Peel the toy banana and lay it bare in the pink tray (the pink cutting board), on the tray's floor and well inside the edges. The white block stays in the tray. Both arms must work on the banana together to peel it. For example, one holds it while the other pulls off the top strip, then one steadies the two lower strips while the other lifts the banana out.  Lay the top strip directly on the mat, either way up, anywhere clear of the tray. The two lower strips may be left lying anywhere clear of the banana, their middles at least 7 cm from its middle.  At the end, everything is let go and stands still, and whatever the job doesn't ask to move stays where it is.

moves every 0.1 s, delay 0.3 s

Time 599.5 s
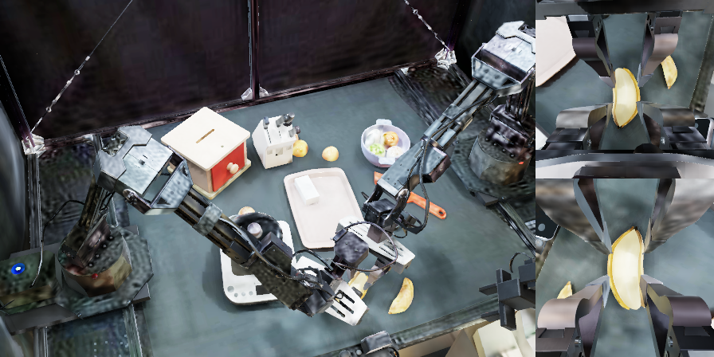C548 R543731387483595473429508570029 L537732383549574546429504570028

L507486506500499496500
L507486506500499496500
L508485506501499496500
L507485506501499497500
L507486507500499497500
L507486506500499496500
L507486507500499496500
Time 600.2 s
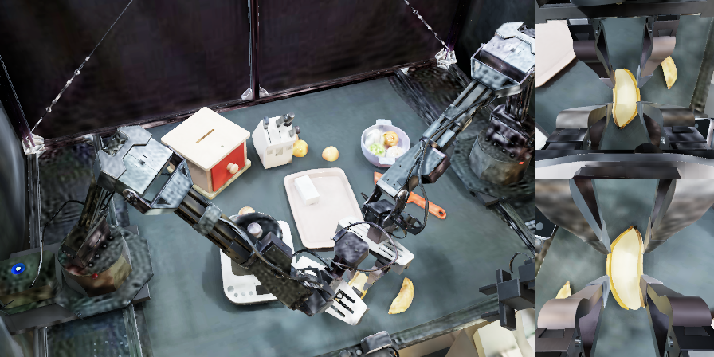C548 R543731388484595473429508570029 L537732383549574546429503570028

L508486507500499496500
L507486507500499497500
L507486507500499497500
L507486508500498497500
R500504499 L507494508500498494500
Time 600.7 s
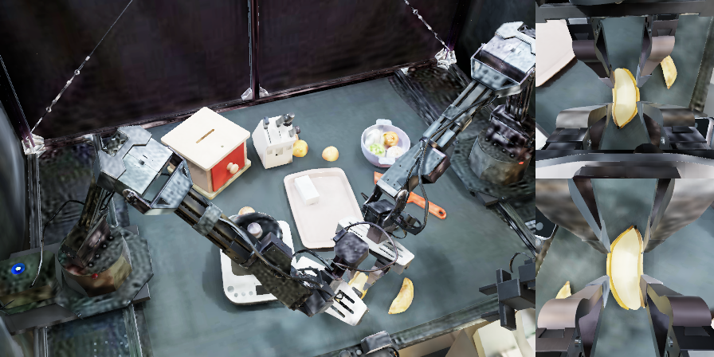C548 R543731388484595473429508570029 L537732383549574545429504571028

R499507499 L508501508500498492500
R500506499 L506502507501499493500
R500508498499500497500 L504508507501500495500
R500509497498500495500 L503509507501500496500
R499508498498500496500 L503507508501499497500
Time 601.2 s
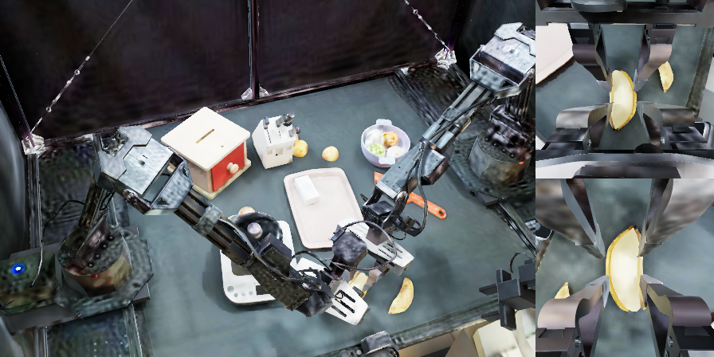C548 R543732387484595473429508570029 L538732383552572545429509569028

R500506499498500498500 L502504508
R500507498 L502503508
R501509498 L501506508
R501510500 L502505508
R502511501 L501506508
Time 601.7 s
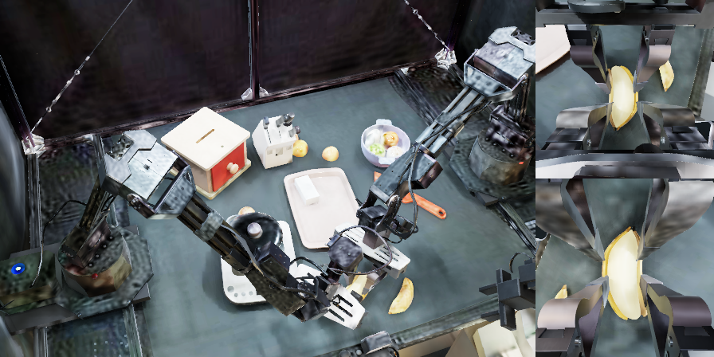C548 R543735387488595471429512570029 L539735383556570545429512570028

R502512500 L502506508
R503512502 L501506508
R503511502 L501506508
R504510502 L501505508
R504510503 L501505509
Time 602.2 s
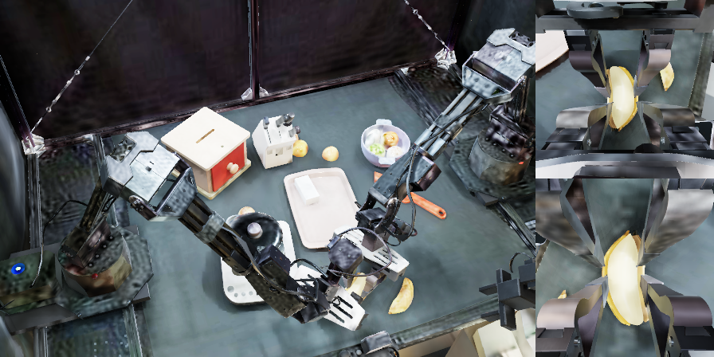C548 R542736386487594470429513570029 L539736382556569545429512570028

R504510503 L501505509
R504510503 L501505509
R504510503 L501505509
R504510503 L501505509
R504509503 L501505509
R504509503 L501505509
R504509503 L501505509
R504509503 L500505509
R504509503 L501505509
R505509503502499498492 L500505509
R504509503502499498492 L500505509
R505509503502499498484 L500505509
R504509503501499498484 L500505509
R504509503501500498484 L500505509
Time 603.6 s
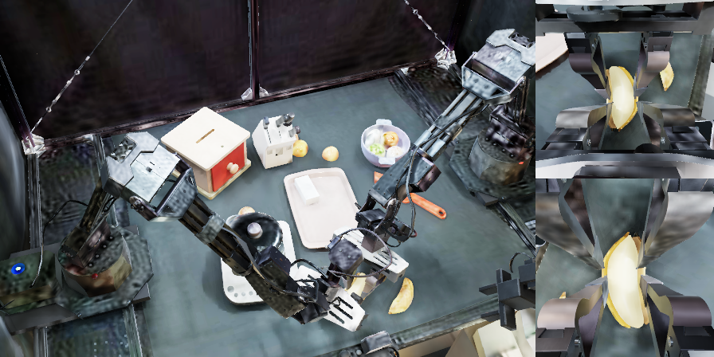C548 R542737385487594469429513570028 L539736382557569545430512570028

R504510504502500498492 L500505509
R504509504502500498492 L500505509
R504505504502500498492 L500505509
R504502504 L500505509
R504495504 L500505509
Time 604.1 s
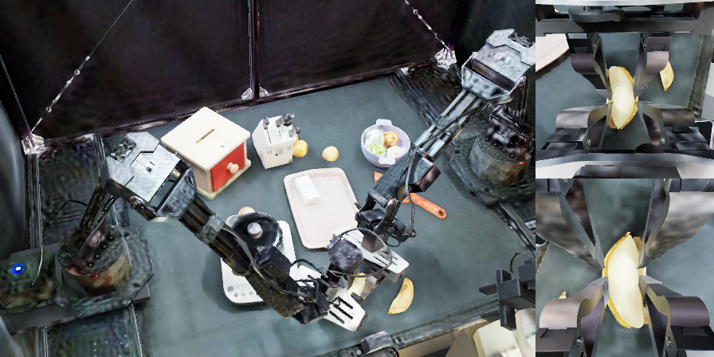C548 R542737385487594469429513569027 L539736382557569545430512570028

R504488504 L500505509
R505479505 L500504507
R505469505 L499505506
R506461505 L499505503
R506457506497500503490 L499504502
